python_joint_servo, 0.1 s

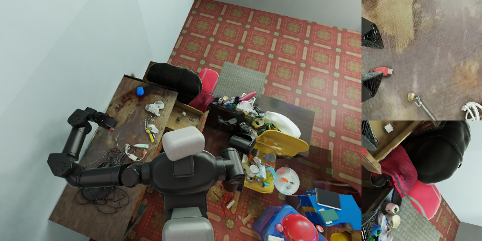R joints 19 -8 -27 -153 17 70 59, 381 -332 122, 78 23 -58, 29 -96 1, 92. L joints 71 88 62 -94 -8 -22 -74, 363 518 83, 1 0 -100, -89 45 -1, 36. Camera 4 3 1162, 31 -1 -95, -7 -100 -1
right.servo_j([0.325, -0.140, -0.472, -2.664, 0.301, 1.215, 1.034])
right.gripper.move(0.092)
left.servo_j([1.236, 1.531, 1.083, -1.640, -0.148, -0.378, -1.298])
left.gripper.move(0.036)

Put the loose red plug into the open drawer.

left.servo_j([1.280, 1.566, 1.042, -1.467, -0.178, -0.491, -1.196])
left.gripper.move(0.037)
